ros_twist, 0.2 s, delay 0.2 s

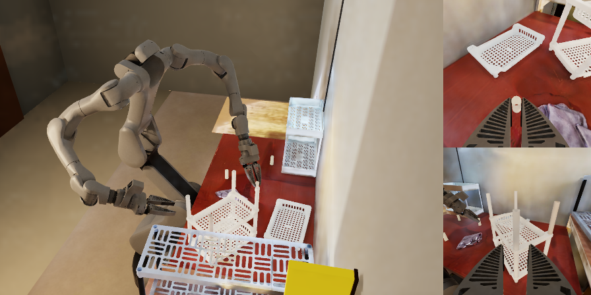R 272 -386 249, 80 45 -39, 49 -87 0, 50. L 523 86 86, 45 -46 -77, -72 -70 0, 19. Camera 886 -1467 1398, -28 78 -56, 94 34 0

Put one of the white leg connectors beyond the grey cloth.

right_twist: {linear: {x: 0.000, y: 0.000, z: 0.000}, angular: {x: 0.00, y: 0.00, z: 0.00}}
right_gripper: {position: 0.050}
left_twist: {linear: {x: 0.067, y: -0.087, z: -0.029}, angular: {x: 0.01, y: 0.01, z: 0.00}}
left_gripper: {position: 0.010}
